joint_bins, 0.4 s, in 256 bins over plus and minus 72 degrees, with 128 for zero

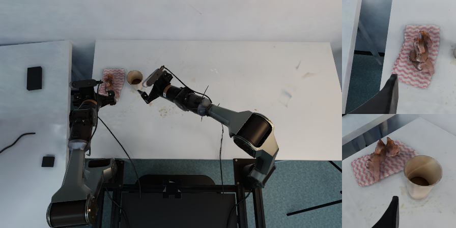R joints 51 113 -75 1 1 -4, 341 141 146, 51 65 -57, 79 -62 0, 94. L joints 6 58 -35 0 30 -3, 271 324 192, 68 10 -73, 14 -99 0, 91. Camera -40 44 964, 30 0 -96, 3 -100 1

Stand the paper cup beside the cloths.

128 125 129 128 130 128 243 128 128 128 128 128 128 234
